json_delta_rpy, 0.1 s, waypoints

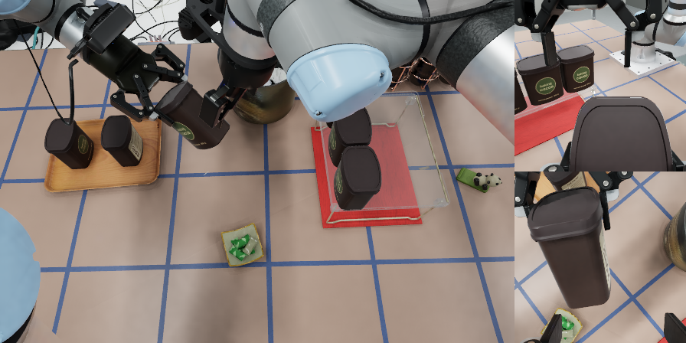R 519 54 344, 11 25 -96, 77 -63 -7, 88. L 542 150 315, -44 -75 -50, -86 50 1, 71. Camera 183 1 804, 42 3 -91, -1 -100 -4

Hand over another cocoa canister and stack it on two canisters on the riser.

{"right": {"position": {"x": -6.5, "y": 47.1, "z": 29.5}, "rotation": {"roll": 3.3, "pitch": -8.1, "yaw": 8.4}}, "left": {"position": {"x": -0.8, "y": 0.2, "z": -1.1}, "rotation": {"roll": 0.1, "pitch": -0.2, "yaw": -0.1}, "grip": 0.36}}
